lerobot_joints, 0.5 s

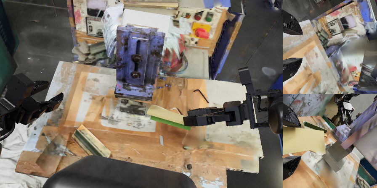R joints -43 -42 29 -87 -40 61 70, 475 -134 128, -3 90 -44, 75 -27 -60, 61. L joints 10 27 13 -135 3 52 -31, 495 299 122, 85 -27 -46, -41 -88 -24, 49. Camera -6 -10 841, 60 3 -80, 15 -99 7
{"right_j1.pos": -42.8, "right_j2.pos": -42.4, "right_j3.pos": 29.2, "right_j4.pos": -87.2, "right_j5.pos": -40.0, "right_j6.pos": 61.3, "right_j7.pos": 70.3, "right_grip.pos": 58, "left_j1.pos": 10.2, "left_j2.pos": 26.6, "left_j3.pos": 13.4, "left_j4.pos": -135.3, "left_j5.pos": 2.6, "left_j6.pos": 51.8, "left_j7.pos": -30.8, "left_grip.pos": 47}

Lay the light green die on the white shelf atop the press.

{"right_j1.pos": -57.3, "right_j2.pos": -33.6, "right_j3.pos": 38.5, "right_j4.pos": -75.4, "right_j5.pos": -44.4, "right_j6.pos": 79.8, "right_j7.pos": 84.1, "right_grip.pos": 44, "left_j1.pos": 16.5, "left_j2.pos": 34.5, "left_j3.pos": 6.2, "left_j4.pos": -125.4, "left_j5.pos": -10.5, "left_j6.pos": 11.5, "left_j7.pos": -24.0, "left_grip.pos": 30}
